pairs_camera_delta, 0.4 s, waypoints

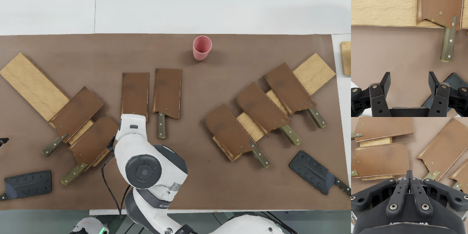R -193 51 685, -40 -16 90, 74 -64 21, 1. L -627 63 680, 7 7 100, 75 65 -9, 63. Camera 860, 0 -12 -99

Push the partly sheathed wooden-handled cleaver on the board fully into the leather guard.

R: position x=+8 y=+14 z=-17 rotation rx=+0.5 ry=+0.0 rz=-2.0 grip=-1 | L: position x=+0 y=+0 z=+0 rotation rx=+0.0 ry=-0.1 rz=+0.0 grip=+1
